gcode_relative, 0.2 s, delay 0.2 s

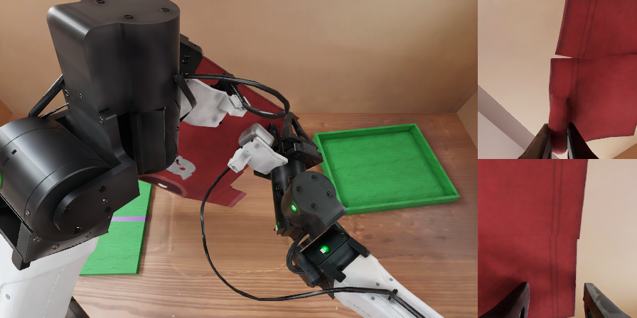R 398 -73 386, 100 3 9, -5 -61 79, 36. L 378 100 562, 97 10 -20, -22 52 -82, 11. Camera 62 5 783, 55 0 -83, -1 -100 0

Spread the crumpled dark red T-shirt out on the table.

T1 G91 G1 X-0.1 Y0.4 Z-0.3 A0.0 B0.0 C0.1 S36.4
T2 G91 G1 X0.0 Y0.0 Z0.0 A0.0 B0.0 C0.0 S0.0
